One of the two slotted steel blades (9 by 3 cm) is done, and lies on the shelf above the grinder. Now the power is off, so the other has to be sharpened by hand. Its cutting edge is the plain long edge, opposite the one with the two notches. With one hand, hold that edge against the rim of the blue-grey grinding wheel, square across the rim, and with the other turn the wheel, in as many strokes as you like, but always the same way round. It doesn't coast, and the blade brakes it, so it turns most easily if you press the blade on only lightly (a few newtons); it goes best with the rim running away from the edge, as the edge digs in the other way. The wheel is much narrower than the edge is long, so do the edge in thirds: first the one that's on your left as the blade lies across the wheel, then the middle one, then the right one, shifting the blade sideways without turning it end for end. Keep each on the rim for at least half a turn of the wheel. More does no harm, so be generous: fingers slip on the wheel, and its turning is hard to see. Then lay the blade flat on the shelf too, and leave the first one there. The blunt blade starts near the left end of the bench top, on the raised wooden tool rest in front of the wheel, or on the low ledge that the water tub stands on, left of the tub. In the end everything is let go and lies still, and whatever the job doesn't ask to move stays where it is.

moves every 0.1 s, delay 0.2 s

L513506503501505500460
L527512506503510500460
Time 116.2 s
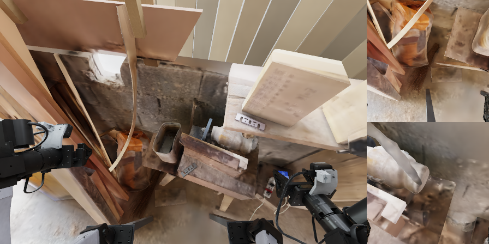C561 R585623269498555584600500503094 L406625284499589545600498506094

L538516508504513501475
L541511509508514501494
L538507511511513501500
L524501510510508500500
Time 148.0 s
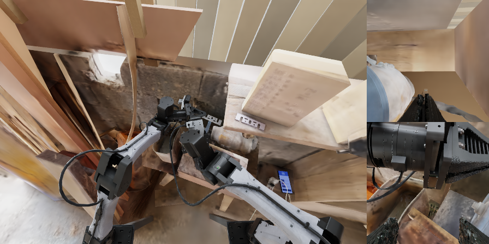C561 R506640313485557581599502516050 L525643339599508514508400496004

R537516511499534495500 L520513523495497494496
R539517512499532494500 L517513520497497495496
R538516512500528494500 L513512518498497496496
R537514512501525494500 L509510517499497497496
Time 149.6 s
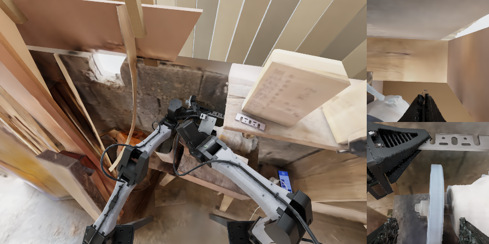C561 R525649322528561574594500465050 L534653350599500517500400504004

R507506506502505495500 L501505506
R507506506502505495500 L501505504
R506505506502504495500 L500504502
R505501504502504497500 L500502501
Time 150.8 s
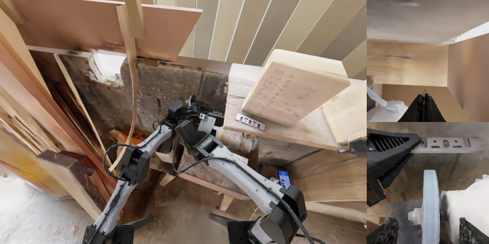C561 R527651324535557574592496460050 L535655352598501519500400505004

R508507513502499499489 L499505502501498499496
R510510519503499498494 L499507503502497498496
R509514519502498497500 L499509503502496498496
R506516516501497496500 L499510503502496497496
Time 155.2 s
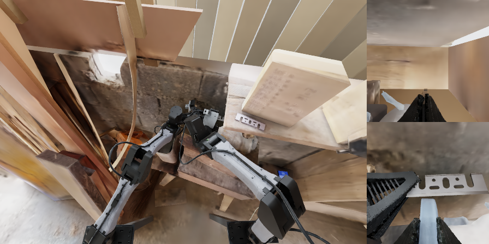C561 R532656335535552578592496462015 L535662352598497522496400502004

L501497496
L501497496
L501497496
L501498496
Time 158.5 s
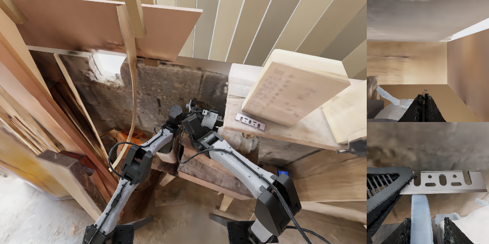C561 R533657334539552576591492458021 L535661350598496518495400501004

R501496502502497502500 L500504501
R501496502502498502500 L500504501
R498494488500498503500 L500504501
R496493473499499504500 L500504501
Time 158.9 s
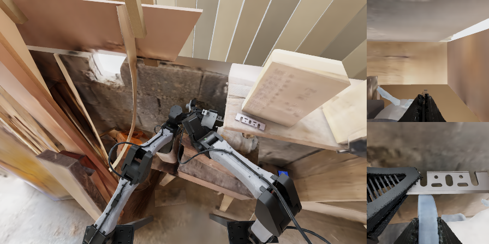C561 R532657334538552576591493460016 L535661350598496518496400501004

R495492467498499504500 L500503501
R493494457496501503500 L500503500
R490498450494502501500 L499504500
R492499453494502500500 L500503500
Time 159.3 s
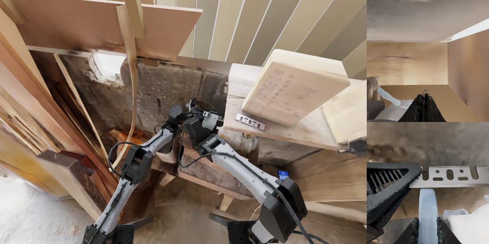C561 R531656331533553578592498462015 L535661350598496519496400500004

R493498459494502500500 L500504500
R493496465495502501500 L499503500
R494492478496502500524 L500502500
R495488491498501500524
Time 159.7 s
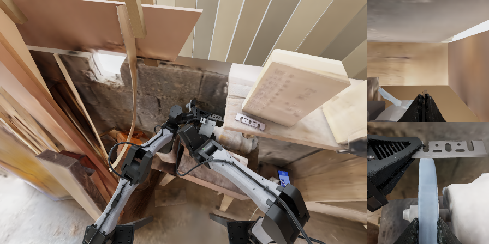C561 R528658323533557576592498461015 L535661350598496519496400501004

R497484511501501500513
R497483526505501500500
R502491536505501498500
R505503544505500497500
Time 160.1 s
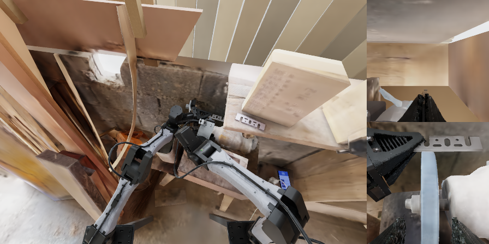C561 R526655322533557575592496462039 L535661351598497520496400501004

R500510533503499497500
R503511524503498499500
R507509517503498500500
R504509512502498501475
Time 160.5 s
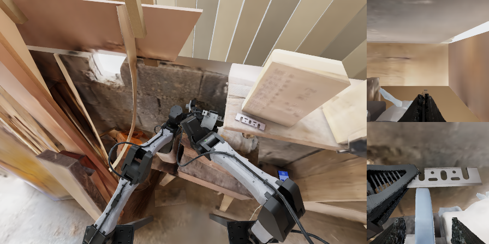C561 R532654332537553576591494459039 L535661351598497520496400501004

R501508507501498502475
R495503504501498502487
R501502501
R501502501
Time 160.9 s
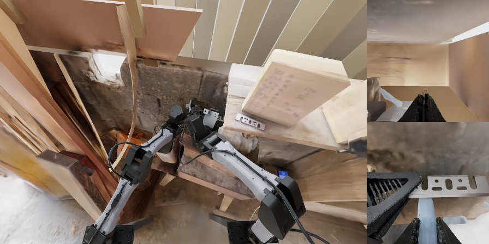C561 R532655335535553578592496462015 L535662351598497520496400501004

R501503501
R498500486499501501500
R495498471497501502500
R495498466496501502500
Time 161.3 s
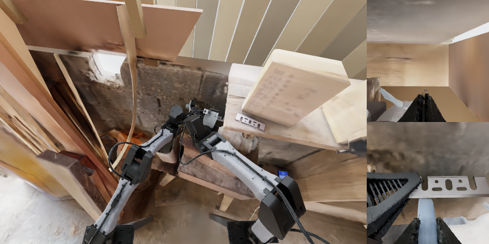C561 R532655335535552578592496462015 L535662351598497520497400502004

R492500455494501501500
R490503448492501501500
R492504452493502500500
R493504459492502500500
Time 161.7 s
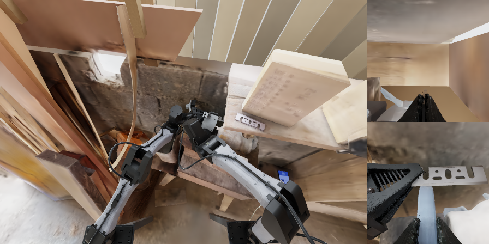C561 R530655329533553578592499462015 L535662351598497520497400502004

R493503465492502500500
R494499479494501499524 L499503500
R495495492495501499523 L499503500
R497488512499501499513 L499503500
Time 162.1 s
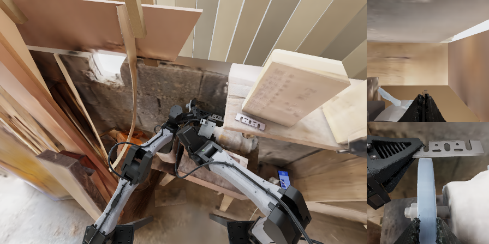C561 R527657321534556576592498461020 L535661350598496519496400501004

R495486527503501500500 L499503500
R501497536503500498500 L499502500
R505507542503499496500 L499503500
R500507532502498497500 L499502500
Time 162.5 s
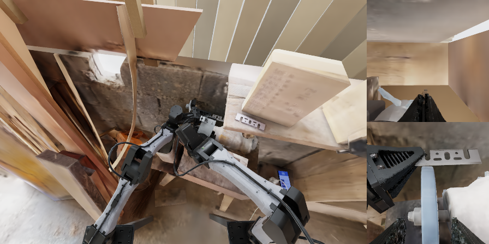C561 R527652324534555576592498460038 L535661350598496519496400501004

R502506523502497499500 L499502500
R505505516503497501500 L499502500
R502505512502497502475 L499502500
R499506506500497502475 L499502500
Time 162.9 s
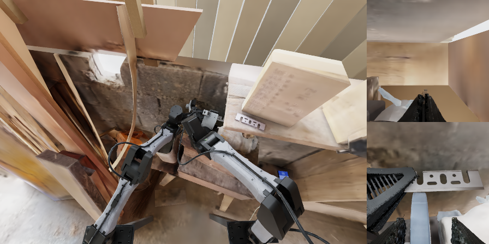C561 R532655333538552576591494459038 L535661350598496519496400501004

R494500503500497502486 L499502500
hold
L499502500
hold
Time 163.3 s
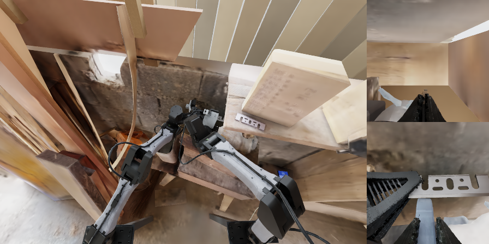C561 R532656335535552578592496461015 L535661350598497519496400501004

R497498485498500500500 L499502500
R495496471497500501500
R494495465496500501500
R492497455495501501500
R489501447493501501500 L499502500
R491503451493502501500 L499503500
R492502457493502501500 L499503500
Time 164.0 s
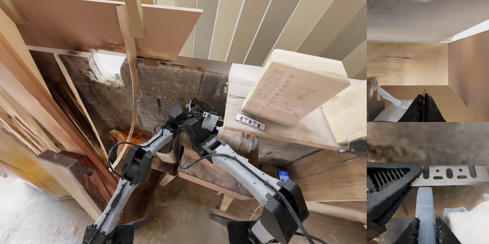C561 R530655330533553578592498462015 L535661350598496519496400501004

R493500464493502501500 L499503501
R494496478495501500524 L499503501
R494492490496501500524 L500504501
R496486510500501500513 L500504501
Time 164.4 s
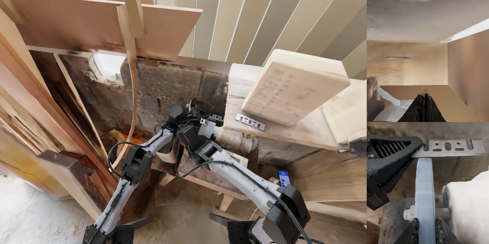C561 R527657322534556575592497461020 L535661350598496519496400500004

R495482526504501501500 L500503501
R501493535504501499500 L500503501
R505505542503500497500 L500503501
R501508532502499498500 L500503501
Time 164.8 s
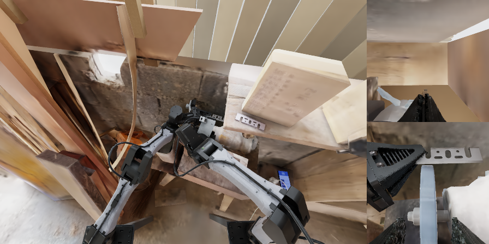C561 R527652324534555576592497461039 L535661350598496519496400500004

R502507523503498499500 L499503501
R505504517504497501500 L499503501
R503504511503497502475 L500503500
R500505506501498502475 L500503501
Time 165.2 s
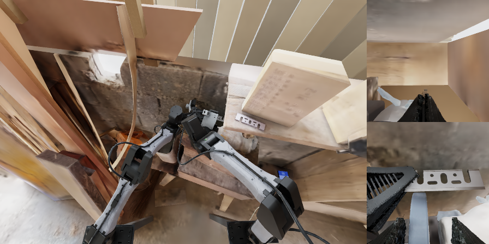C561 R532655333538553576591494459039 L535661350598496519496400501004

R495498503501498503487 L500503500
L500503500
L499503500
L499503500
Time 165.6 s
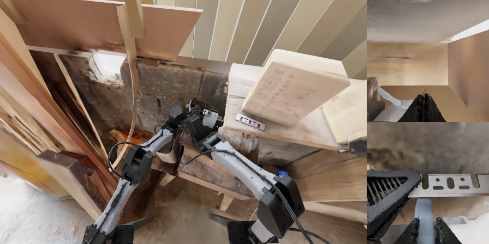C561 R532657335535552578592495461015 L535661350598496519496400501004

R497496485499500501500 L500503500
R495494471497500502500 L500503500
R494494465497501502500 L500503500
R492496455495501502500 L500503500
R490500448493502501500 L500503500
R492502452493502500500 L500504500
R493501460494502500500 L499503501
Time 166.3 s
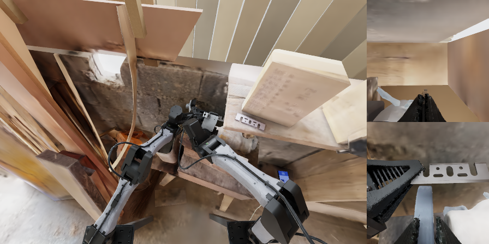C561 R530656329533554578592498462015 L535661350598496519496400500004

R493500466494502500500 L500503501
R494497479495502500524 L500503501
R495494491496501499524 L500504501
R496488510500501500513 L499505502
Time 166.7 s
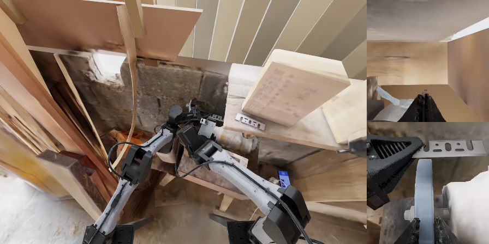C561 R527657322534556575592497461020 L535660350598496519496400500004

R496487526503501500500 L500505501
R496495521 L500504501
R499505524501500497500 L500504501
R497509523501498497500 L500504501
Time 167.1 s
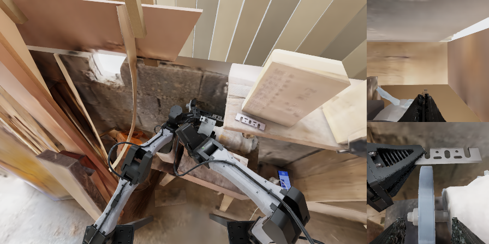C561 R527652324534556576592498460039 L535660350598496519496400500004

R496507526503498499500 L500504501
R496506525503498500500 L499504502
R496506520 L500504501
R496508514 L500504501
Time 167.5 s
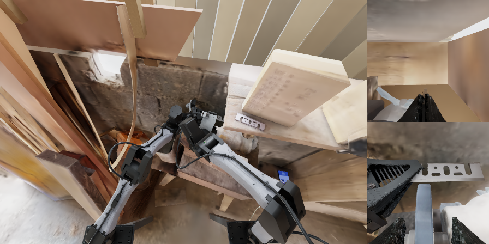C561 R530653330537554576591495460039 L535660350598496519496400500004

R496509510 L500504501
R497512507500498501500 L500504501
R498515505 L499504501
R499516504 L499504501
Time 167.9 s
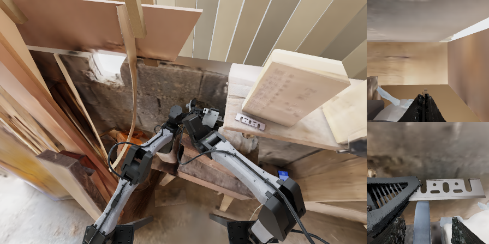C561 R532652334537551578591496459039 L535660350598496519496400500004

R498513504 L500504501
R495510503499497502500 L500504501
R491508502499497503500 L500504501
R489506501499497503500 L499504501
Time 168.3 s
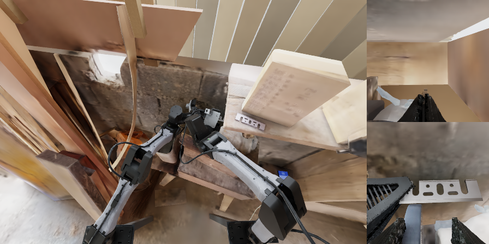C561 R535654335539551577591494459039 L535660350598496519496400500004

R489506501499497503500 L500504501
R490506501499497503500 L499504501
R490506501499497503500 L500504501
R493506501 L500504501
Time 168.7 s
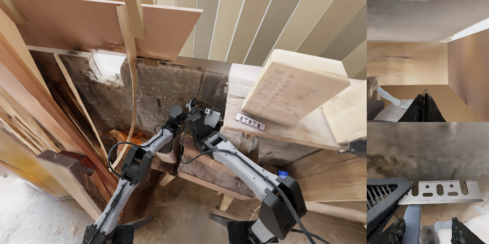C561 R535654335538551577591494459039 L535660350598496519496400500004

R495505501 L500504501
R498504500 L500504501
R499504500 L500504501
R500504500 L500504501
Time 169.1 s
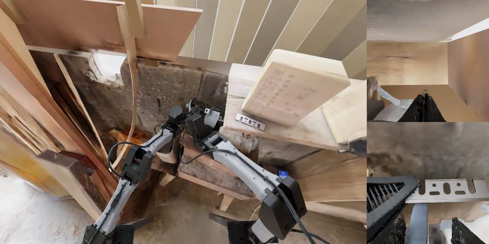C561 R533655335535552578592496461039 L535660350598496519496400500004

R500504500 L500504501
R500503500 L500504501
R500503500 L499504501
L499504501
L500504501
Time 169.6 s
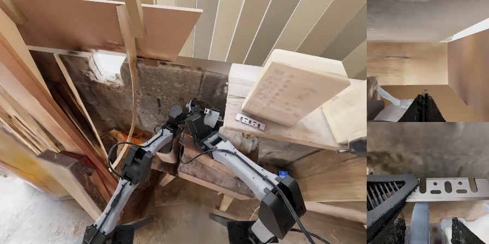C561 R533656335535552578592496461039 L535661350598496519496400500004

L500504501
L500504501
R500500500500501500475 L500504501
R500500500500501500475 L500503501
R500500500500501500486 L500503501
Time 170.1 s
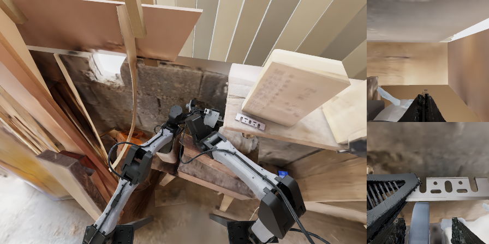C561 R533656335535552578592496461033 L535661350598496519496400500004

R503499499 L499504501
R503499499 L500504501
R502499499 L500503501
R500497484498501500500 L499504501
R497495469497501500500 L499504501
R496495464496501500500 L498504502
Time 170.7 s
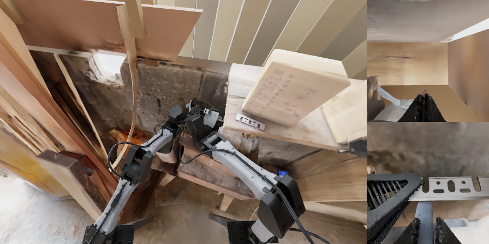C561 R533656336535552578592497461015 L535661350598496519496400500004

R492497452494500500500 L498504502
R488500443492498501500 L498505502
R490501447492498501500 L498505502
R491500455492498501500 L498504502
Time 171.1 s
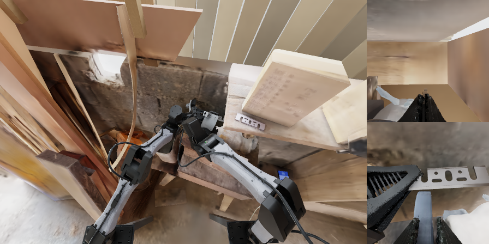C561 R531656331536552577591499459016 L535660350598496518496400500004

R493498464492499501500 L498505502
R495493479494499501523 L499504502
R496489492496499501523 L499504502
R498483512500499500514 L499504502
